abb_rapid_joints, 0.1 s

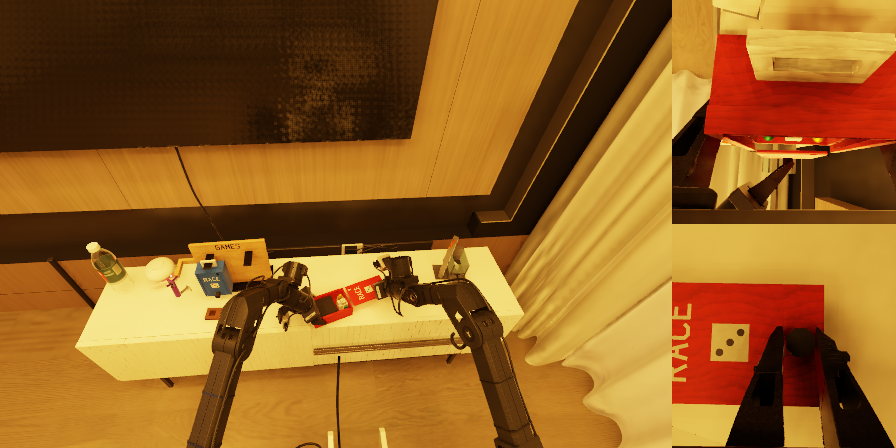R joints 21 121 -94 -9 -7 -6, 557 -137 63, 66 22 -72, 33 -95 2, 16. L joints -23 129 -116 28 -16 -130, 487 70 30, 19 -54 -82, 94 33 0, 84. Camera -51 62 965, 70 -5 -71, -6 -100 1
T_ROB_R: MoveAbsJ [20.7,120.8,-93.8,-8.6,-7.4,-6.4], vmax, fine, tool0;
T_ROB_R: g_MoveTo 15.9;
T_ROB_L: MoveAbsJ [-22.9,128.8,-115.7,28.4,-15.9,-130.4], vmax, fine, tool0;
T_ROB_L: g_MoveTo 84.0;

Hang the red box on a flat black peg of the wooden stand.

T_ROB_R: MoveAbsJ [21.7,121.2,-93.9,-8.0,-8.5,-6.5], vmax, fine, tool0;
T_ROB_R: g_MoveTo 0.0;
T_ROB_L: g_MoveTo 68.3;
